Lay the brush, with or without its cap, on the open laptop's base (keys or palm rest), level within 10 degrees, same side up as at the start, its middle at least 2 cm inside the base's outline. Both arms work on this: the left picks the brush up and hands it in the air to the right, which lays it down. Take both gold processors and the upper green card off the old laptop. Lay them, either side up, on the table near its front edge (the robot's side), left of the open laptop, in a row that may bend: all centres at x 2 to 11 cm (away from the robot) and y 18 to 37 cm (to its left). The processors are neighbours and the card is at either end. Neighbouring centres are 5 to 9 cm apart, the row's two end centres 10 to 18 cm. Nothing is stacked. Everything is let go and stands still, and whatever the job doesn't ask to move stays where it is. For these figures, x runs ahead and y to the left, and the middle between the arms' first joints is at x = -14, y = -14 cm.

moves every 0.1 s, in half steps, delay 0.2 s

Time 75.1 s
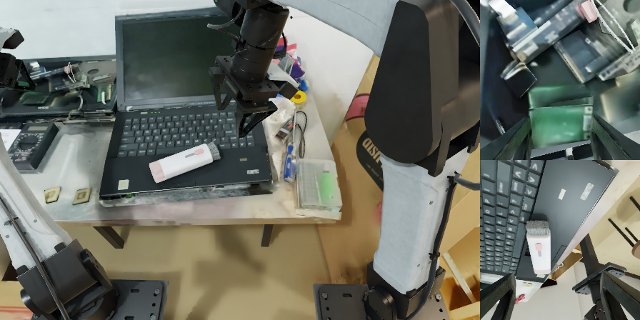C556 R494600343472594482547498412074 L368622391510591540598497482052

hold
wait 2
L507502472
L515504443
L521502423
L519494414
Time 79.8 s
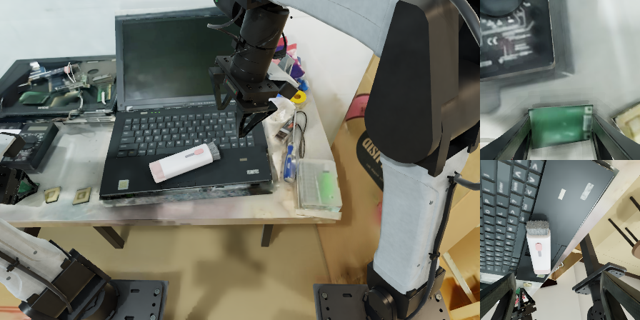C556 R494600343472594482547498412074 L382639331509591541598499481052

hold
L503500500500500500514
L500500500500500500514
L503500500500500500509
hold
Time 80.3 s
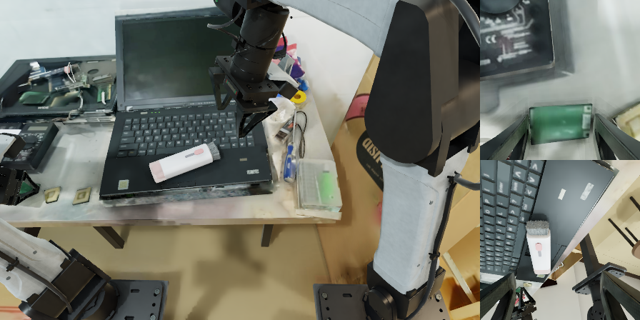C556 R494600343472594482547498412074 L382639331509591541598499481065

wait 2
L500476500504500507500
L500454500509500513500
L500422500509500513500
L496394501508500512500
L499384499507492507500
L492376500510484510500
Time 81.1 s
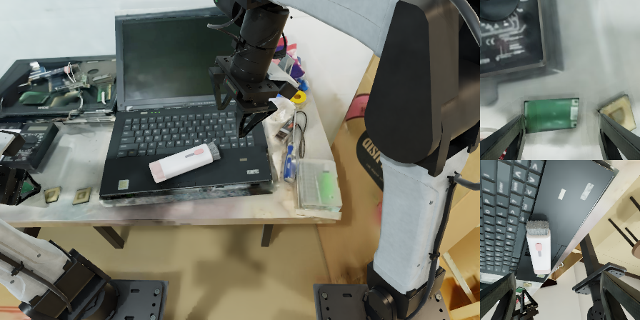C556 R494600343472594482547498412074 L387633328510591541598498481066

L500380492510474507500
L511386482510466505500
L500418492510474505500
L486446502508482506500
L483470508505492506500
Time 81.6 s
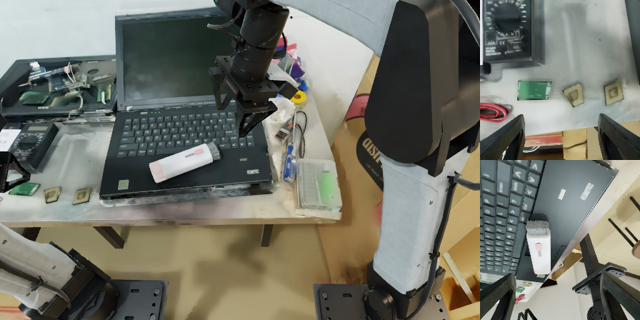C556 R494600343472594482547498412074 L392615324506590543600496494066

L483474508504496507500
L481474509505498509500
L481474509505498509500
L486478508504498507500
L490484504503498506500
